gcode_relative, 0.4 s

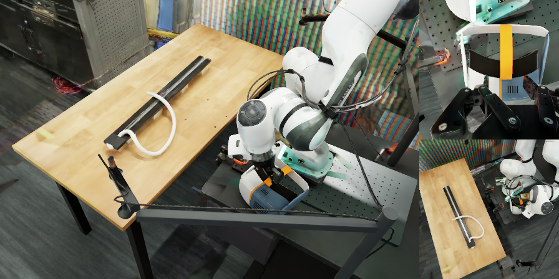R -9 232 151, -9 -31 -94, -96 28 0, 62. Camera -235 895 1030, 38 -56 -73, -81 -58 2

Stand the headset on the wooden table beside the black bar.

G91 G1 X0.0 Y0.0 Z0.0 A0.0 B0.0 C0.0 S61.8
